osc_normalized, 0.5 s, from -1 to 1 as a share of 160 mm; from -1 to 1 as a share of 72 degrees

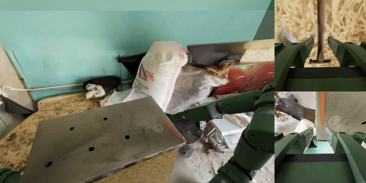R 507 -167 554, 61 28 -74, -43 90 0, 38. L 357 539 23, 0 0 -100, 35 -94 0, 42. Base. Camera 106 -2 942, 83 0 -55, 0 -100 0

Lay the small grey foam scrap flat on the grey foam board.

[0.000, 0.000, 0.000, 0.000, 0.000, 0.000, 0.13, -0.001, -0.004, 0.096, 0.000, 0.001, -0.010, -0.17, 0.000, 0.000, 0.000]
